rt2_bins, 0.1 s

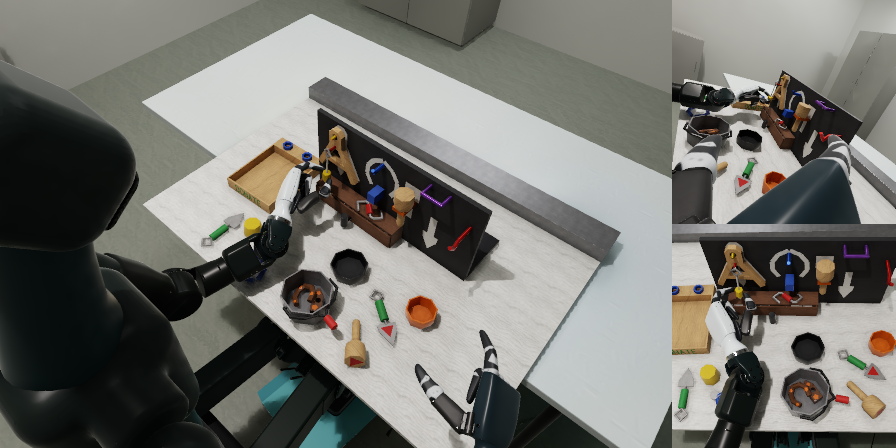R 382 -349 257, 48 88 -6, 83 -43 36, 95, tips -2 28 199, 4 137 199, -12 80 139, -35 88 135, -57 99 133. L 619 148 128, 88 -47 2, 45 87 20, 20, tips -15 87 186, -7 160 172, 5 111 123, 28 117 119, 51 127 115. Camera 28 -422 942, 47 43 -77, 67 -74 0

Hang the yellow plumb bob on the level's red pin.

0 128 128 128 128 128 128 0 128 128 128 128 128 128 128 128 128 128 128 128 128 128 128 128 128 128 128 128 128 255 128 128 128 128 128 128 128 128 128 128 128 128 128 128 128
